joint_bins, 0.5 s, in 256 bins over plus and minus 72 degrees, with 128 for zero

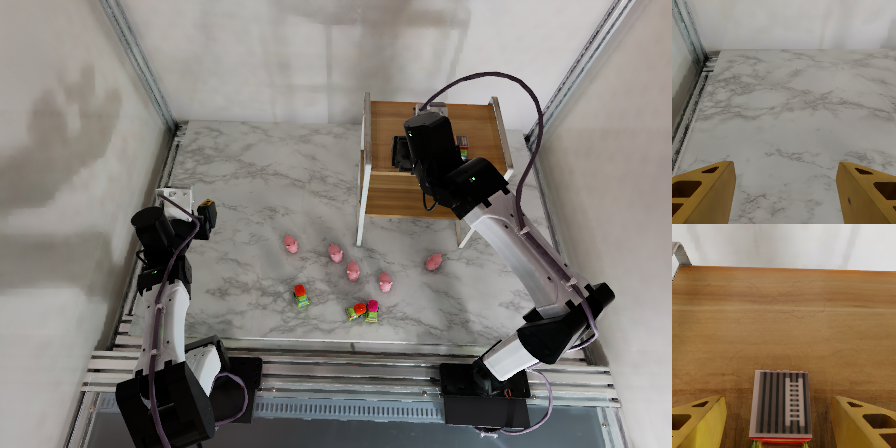R joints 38 93 103 -47 30 19, 402 -114 361, 85 0 -53, 2 -100 2, 53. L joints 22 56 31 2 20 9, 336 369 212, 93 -2 -36, -2 -100 0, 49. Camera -127 47 978, 48 0 -88, 3 -100 2

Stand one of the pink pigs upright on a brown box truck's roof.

153 107 115 107 152 154 147 128 128 128 128 128 128 138
